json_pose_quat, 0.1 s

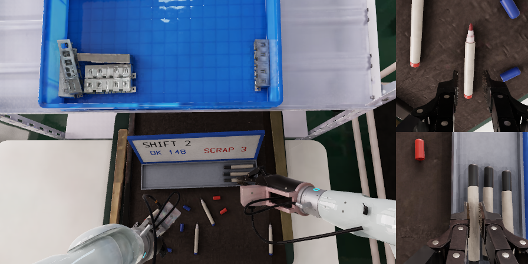R 480 -71 83, 17 51 -84, 97 8 24, 9. L 304 179 77, -7 1 -100, -61 -79 3, 24. Camera 452 25 871, 22 6 -97, 5 -100 -5
{"right": {"position": [0.480, -0.071, 0.083], "rotation": [0.108, -0.625, -0.728, -0.260], "gripper": 0.009}, "left": {"position": [0.304, 0.179, 0.077], "rotation": [0.005, 0.945, -0.325, -0.036], "gripper": 0.024}}

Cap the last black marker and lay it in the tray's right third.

{"right": {"position": [0.479, -0.071, 0.078], "rotation": [0.110, -0.627, -0.727, -0.259], "gripper": 0.000}, "left": {"position": [0.301, 0.172, 0.072], "rotation": [-0.012, 0.941, -0.337, -0.042]}}
